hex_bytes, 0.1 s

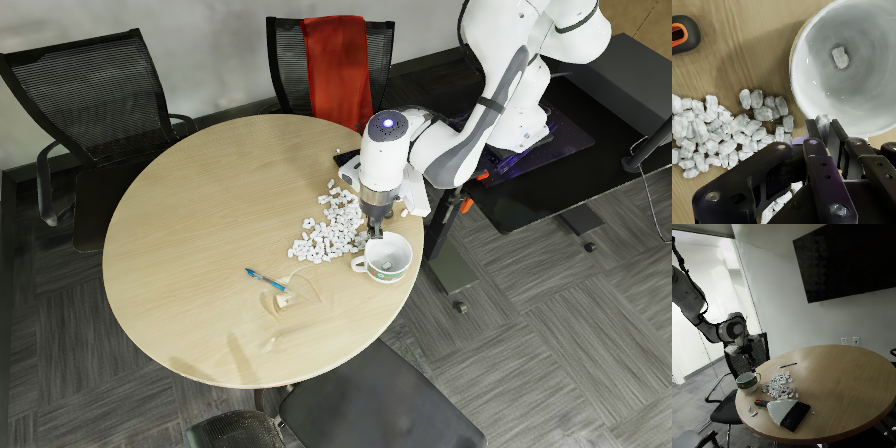R 92 772 485, 1 100 0, 4 0 -100, 12. Camera 897, 0 83 55, 100 0 0

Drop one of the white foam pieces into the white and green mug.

88086D840800800800FFD
